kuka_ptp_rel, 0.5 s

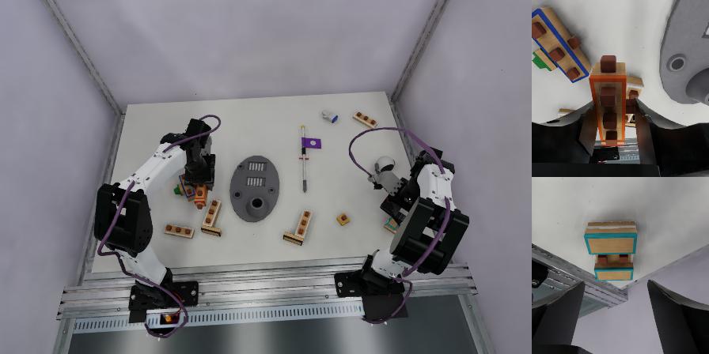R joints -31 82 55 -63 0 -77, 175 -450 78, 0 0 -100, 72 -70 0, 84. L joints -21 99 78 -55 -2 -16, 315 185 93, 23 -6 -97, -7 -100 4, 42. Camera -179 4 974, 50 -2 -86, -6 -100 -1

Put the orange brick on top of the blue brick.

R: GRIP(83.7)
L: PTP_REL {A1 7.24, A2 3.27, A3 4.38, A4 -0.45, A5 -1.70, A6 -7.69}
L: GRIP(0.0)
